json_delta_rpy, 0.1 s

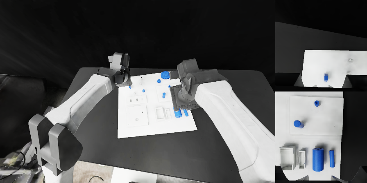R 424 -149 91, 29 5 -96, 22 -98 2, 46. L 564 140 81, 66 13 -74, 20 -98 1, 23. Camera 188 -39 598, 53 17 -83, 13 -98 -12

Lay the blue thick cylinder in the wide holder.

{"right": {"position": {"x": 0.5, "y": 0.2, "z": -1.6}, "grip": 0.63}, "left": {"position": {"x": 0.5, "y": 0.1, "z": -1.3}, "rotation": {"roll": -0.3, "pitch": -0.2, "yaw": 0.0}}}
